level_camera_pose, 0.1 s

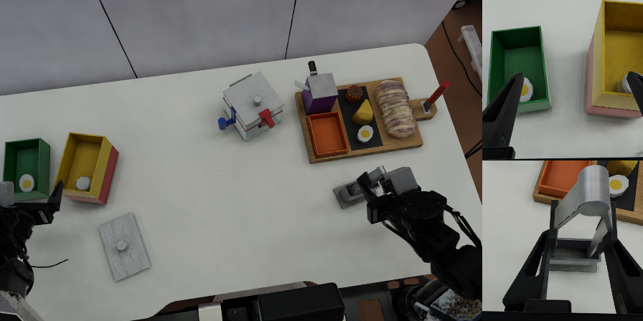R 275 792 227, -29 54 79, 93 -4 37, 46. L -426 792 218, 0 45 89, 100 0 0, 96. Camera 922, 0 95 33, 100 0 0
R569698307471554579593496537046 L393698304500545589600500500096

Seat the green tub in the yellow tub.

R569700307471555578593497537043 L384698304494545589600500506097
